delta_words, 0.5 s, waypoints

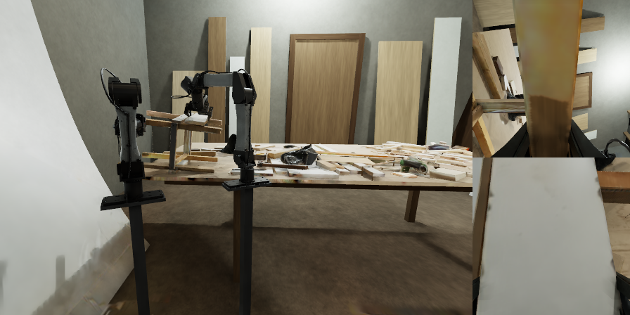R -199 50 1302, -5 70 71, 99 10 -3, 97. L -463 68 1191, 4 -9 99, 11 -99 -10, 27. Camera 333, 0 20 98, 100 -1 0

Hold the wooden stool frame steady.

R right 4 down 5 near 1 tipnear 1 close 40 L right 0 close 27
